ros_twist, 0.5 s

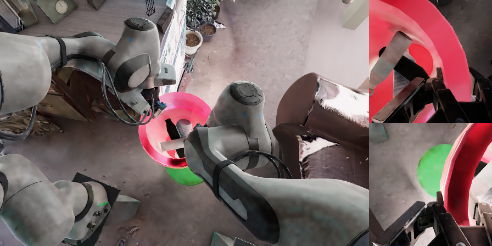R 316 -26 350, -12 10 -99, 27 96 6, 36. L 367 208 353, -23 -1 -97, 30 95 -8, 36. Camera 124 -16 1041, 34 13 -93, 35 -94 0

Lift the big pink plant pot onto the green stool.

right_twist: {linear: {x: 0.004, y: -0.067, z: -0.081}, angular: {x: 0.00, y: 0.00, z: 0.00}}
right_gripper: {position: 0.000}
left_twist: {linear: {x: 0.002, y: -0.068, z: -0.081}, angular: {x: 0.00, y: 0.01, z: 0.00}}
left_gripper: {position: 0.000}
